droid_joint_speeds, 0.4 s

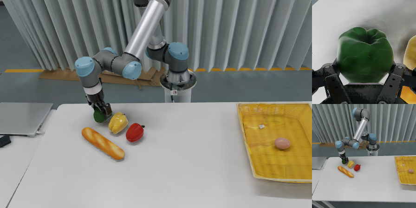R joints 93 -106 -107 -58 89 183, 550 -106 36, 0 0 -100, 0 100 0, 73. Camera 969 579 824, -55 -45 -70, -58 81 -6

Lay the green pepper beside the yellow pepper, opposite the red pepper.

[0.00, 0.00, 0.00, 0.00, 0.00, 0.00, 0.00]
